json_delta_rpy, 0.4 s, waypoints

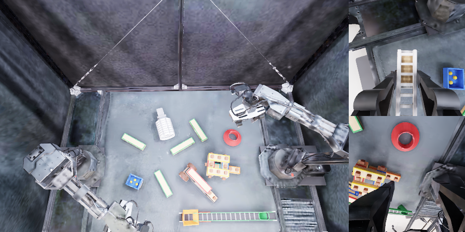R 141 -261 222, -8 -7 -99, 30 -95 4, 54. L -212 281 143, 20 50 -85, 95 -31 4, 31. Camera -188 18 1056, 40 2 -92, 0 -100 -2

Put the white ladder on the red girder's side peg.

{"right": {"position": {"x": -55.2, "y": 144.9, "z": -6.8}, "rotation": {"roll": -3.2, "pitch": 4.1, "yaw": -1.6}, "grip": 0.94}, "left": {"position": {"x": 95.5, "y": -132.9, "z": 30.1}, "rotation": {"roll": 4.0, "pitch": -5.0, "yaw": -25.4}, "grip": 0.00}}
